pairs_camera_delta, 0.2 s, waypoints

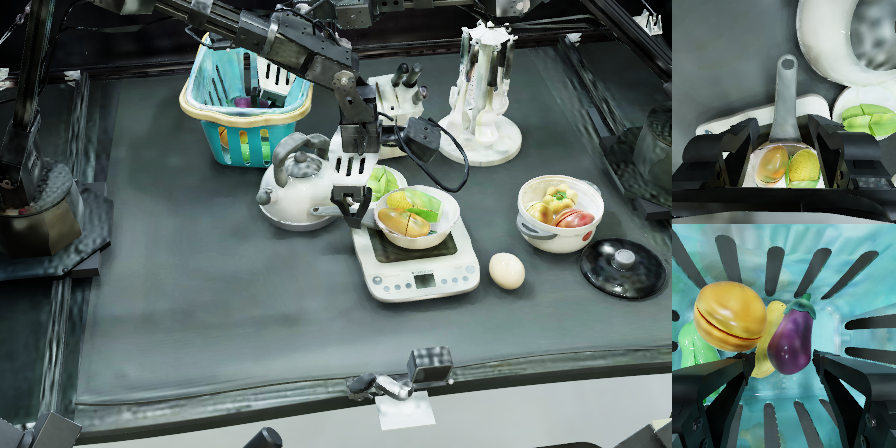R -119 -190 1471, -38 56 73, 6 -78 63, 48. L 28 -28 1252, 11 76 64, 12 -65 75, 48. Camera 887, 0 -75 -66

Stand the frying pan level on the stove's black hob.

R: position x=-2 y=-18 z=-13 rotation rx=-0.1 ry=-1.0 rz=+1.5 grip=+1 | L: position x=-40 y=-16 z=-27 rotation rx=+0.1 ry=+0.0 rz=-0.2 grip=+1
